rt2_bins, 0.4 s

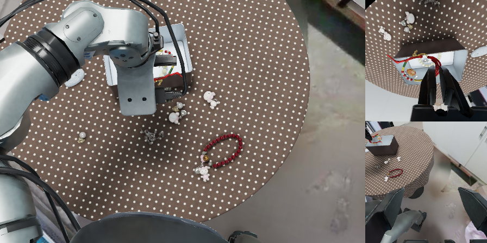R 156 -277 192, 75 35 -56, 36 -93 -10, 82. L 339 114 105, 14 4 -99, -21 98 1, 5. Camera 103 7 718, 25 4 -97, 16 -99 0

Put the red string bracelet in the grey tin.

0 128 128 128 128 128 128 0 140 140 121 130 116 151 255
